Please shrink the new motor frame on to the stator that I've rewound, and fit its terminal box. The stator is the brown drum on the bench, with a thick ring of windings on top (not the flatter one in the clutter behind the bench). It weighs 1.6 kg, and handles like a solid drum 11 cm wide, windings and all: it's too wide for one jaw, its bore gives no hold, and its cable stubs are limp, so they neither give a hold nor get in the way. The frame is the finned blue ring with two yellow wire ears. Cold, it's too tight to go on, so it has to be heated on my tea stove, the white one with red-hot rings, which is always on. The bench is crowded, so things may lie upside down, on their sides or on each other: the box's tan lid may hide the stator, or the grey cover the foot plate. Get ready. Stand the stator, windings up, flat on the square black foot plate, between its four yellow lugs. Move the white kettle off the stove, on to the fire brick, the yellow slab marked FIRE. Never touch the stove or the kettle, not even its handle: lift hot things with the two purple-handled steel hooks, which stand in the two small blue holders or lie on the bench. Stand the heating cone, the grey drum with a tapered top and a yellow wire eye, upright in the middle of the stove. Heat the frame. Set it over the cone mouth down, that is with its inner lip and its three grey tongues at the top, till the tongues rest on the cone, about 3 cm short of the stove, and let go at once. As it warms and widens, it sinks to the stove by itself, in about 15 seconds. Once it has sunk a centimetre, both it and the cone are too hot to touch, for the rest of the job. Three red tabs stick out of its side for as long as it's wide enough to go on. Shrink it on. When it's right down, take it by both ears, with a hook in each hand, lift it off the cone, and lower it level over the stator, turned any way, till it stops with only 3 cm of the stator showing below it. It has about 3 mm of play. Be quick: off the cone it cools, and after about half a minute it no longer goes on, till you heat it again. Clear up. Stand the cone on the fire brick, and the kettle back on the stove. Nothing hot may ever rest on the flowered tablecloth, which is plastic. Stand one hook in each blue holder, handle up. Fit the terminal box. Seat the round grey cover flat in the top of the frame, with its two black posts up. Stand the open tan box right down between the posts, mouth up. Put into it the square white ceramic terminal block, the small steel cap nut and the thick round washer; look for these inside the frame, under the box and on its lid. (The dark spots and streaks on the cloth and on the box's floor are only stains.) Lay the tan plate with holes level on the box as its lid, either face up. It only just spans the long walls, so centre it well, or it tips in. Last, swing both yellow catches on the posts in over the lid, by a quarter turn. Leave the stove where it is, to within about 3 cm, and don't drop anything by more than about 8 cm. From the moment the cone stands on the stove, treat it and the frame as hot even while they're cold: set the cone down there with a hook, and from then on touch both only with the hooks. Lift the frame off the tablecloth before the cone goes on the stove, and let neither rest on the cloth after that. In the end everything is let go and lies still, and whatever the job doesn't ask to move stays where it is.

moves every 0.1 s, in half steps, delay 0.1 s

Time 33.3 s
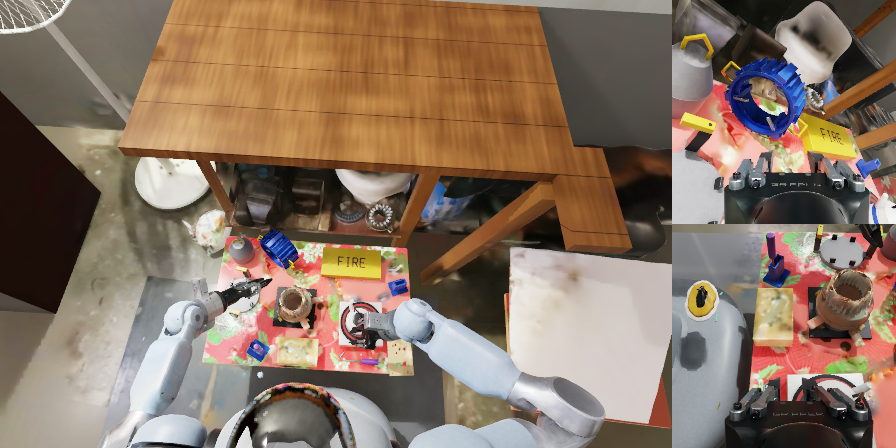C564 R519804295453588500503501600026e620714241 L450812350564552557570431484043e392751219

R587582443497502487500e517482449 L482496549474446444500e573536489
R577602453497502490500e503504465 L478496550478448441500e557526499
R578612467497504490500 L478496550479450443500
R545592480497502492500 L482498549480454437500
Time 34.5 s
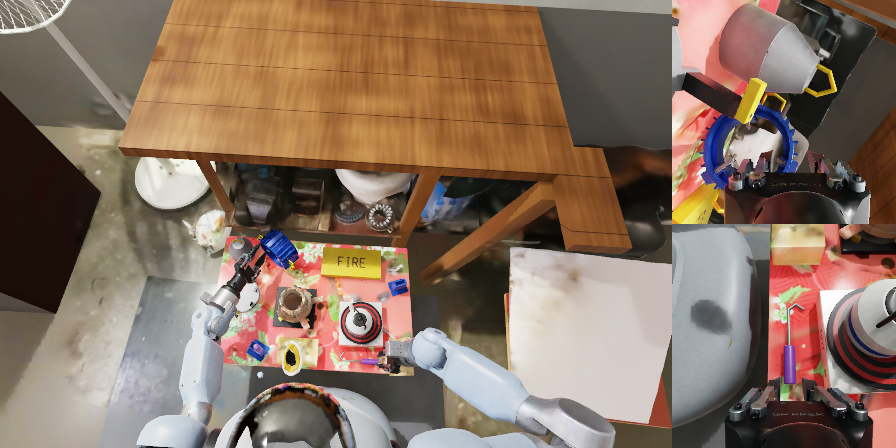C564 R540832283464593500505502600026e623713232 L447811375545518588462415536043e422764225

hold
hold
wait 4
L507498515500498503500
L515496529498496504500
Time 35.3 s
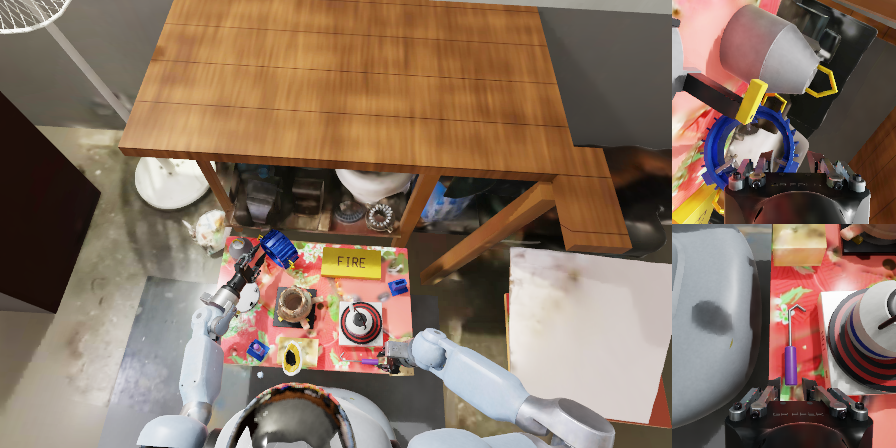C564 R540832283463593500505502600026e623713232 L447811375544518588462415537043e422764226

L526496540e484498532
L530500542e472494542
L525508542
L527508542
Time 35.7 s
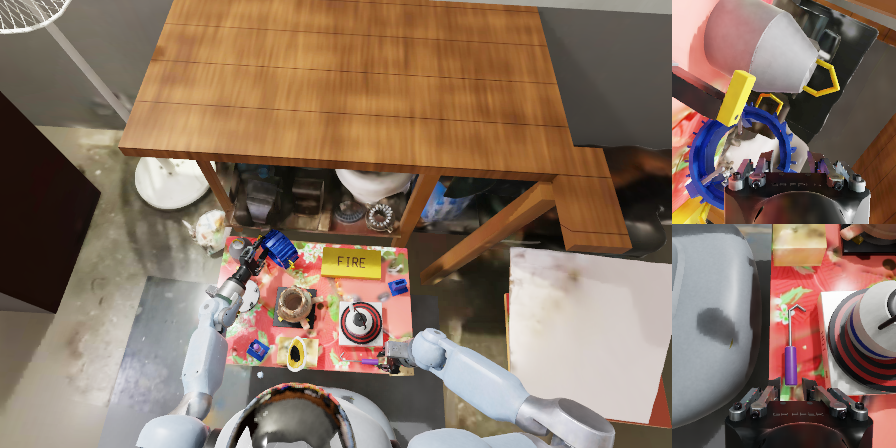C564 R540832283463593500505502600026e623713232 L450811382542519589463415536043e420763231

L520504533
L516502521e474492525
L509502508e470492513
L506504501
